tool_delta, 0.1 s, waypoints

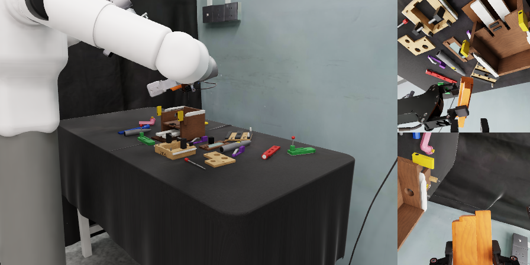R -68 131 1191, -31 23 93, -34 -93 12, 43. L -138 64 1218, 57 81 -16, -3 21 98, 26. Camera 360, 0 26 97, 100 1 0

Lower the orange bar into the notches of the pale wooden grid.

R501510504499502496457 L495496515494503519499
